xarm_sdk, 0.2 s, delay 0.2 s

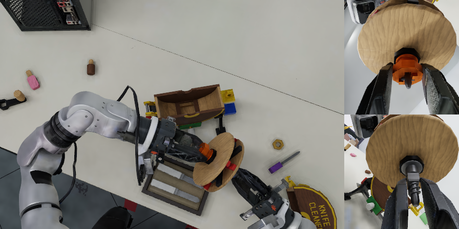R 259 -113 196, 33 91 25, 58 -40 70, 12. L 268 -31 233, 8 -97 -23, 75 21 -63, 30. Camera 105 -38 942, 28 11 -95, 37 -93 0
right.set_servo_cartesian([258.7, -112.7, 196.5, 70.5, -41.7, 173.2])
right.set_gripper_position(126)
left.set_servo_cartesian([268.1, -30.6, 232.5, -110.4, 47.7, 169.1])
left.set_gripper_position(310)

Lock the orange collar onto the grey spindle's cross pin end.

right.set_servo_cartesian([257.9, -110.8, 194.5, 71.2, -41.8, 173.3])
right.set_gripper_position(0)
left.set_servo_cartesian([263.7, -33.2, 230.3, -113.5, 58.5, 161.2])
left.set_gripper_position(0)
